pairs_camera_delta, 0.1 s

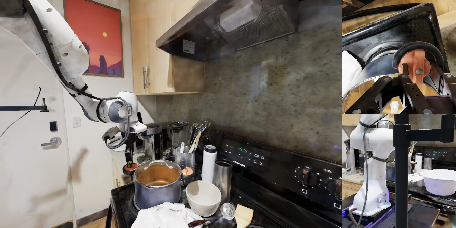R -201 243 642, -1 99 13, -20 -13 97, 39. Camera 499, 0 -99 -12

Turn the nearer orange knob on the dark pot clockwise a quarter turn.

position x=+4 y=+8 z=+3 rotation rx=-0.9 ry=-0.3 rz=-1.0 grip=-39
